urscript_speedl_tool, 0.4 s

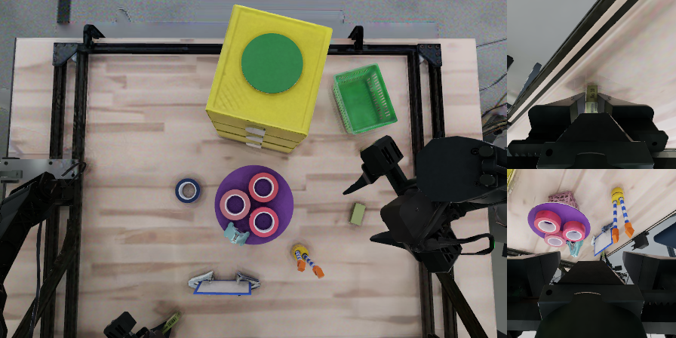R 180 434 -35, -53 80 -29, 50 1 -87, 78. L -199 681 -324, 28 92 26, -68 1 73, 13. Camera 699, 2 100 8, 100 -2 0

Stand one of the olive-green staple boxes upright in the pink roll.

speedl(in_tool([0.000, 0.000, 0.000, 0.00, 0.00, 0.00]), a=5) # right
rq_move(0) # right
speedl(in_tool([-0.017, -0.001, -0.045, 0.00, 0.00, 0.00]), a=5) # left
rq_move(255) # left
